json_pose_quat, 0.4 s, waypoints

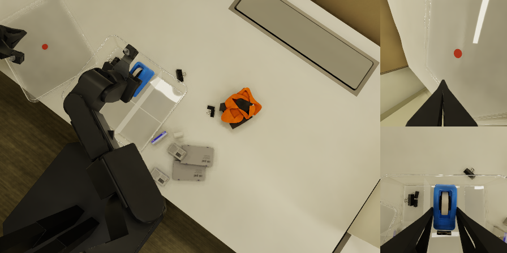R 518 39 82, 49 0 -87, 2 -100 1, 44. L 431 412 53, 70 1 -71, -71 0 -70, 0. Camera 432 -232 832, 10 7 -99, 60 -80 0
{"right": {"position": [0.518, 0.039, 0.082], "rotation": [0.003, 0.968, 0.009, 0.252], "gripper": 0.044}, "left": {"position": [0.431, 0.412, 0.053], "rotation": [0.271, -0.653, 0.655, -0.266], "gripper": 0.000}}

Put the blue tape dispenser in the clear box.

{"right": {"position": [0.518, 0.038, 0.064], "rotation": [-0.002, 0.970, 0.004, 0.242], "gripper": 0.034}, "left": {"position": [0.431, 0.411, 0.053], "rotation": [0.270, -0.654, 0.654, -0.267]}}
